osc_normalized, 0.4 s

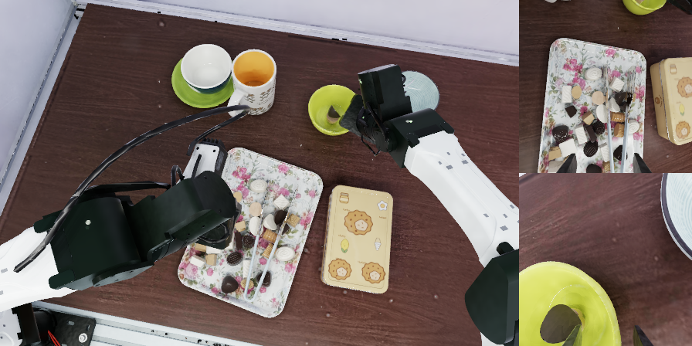R 524 -139 50, 52 13 -84, -22 -94 -28, 39. L 255 79 189, 42 -31 -85, -10 -95 30, 43. Camera 147 2 753, 29 6 -95, 18 -98 0

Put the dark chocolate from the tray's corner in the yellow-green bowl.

[-0.077, -0.055, 0.261, -0.001, 0.008, -0.001, 0.16, -0.002, -0.003, 0.001, 0.006, -0.004, 0.002, 0.09]
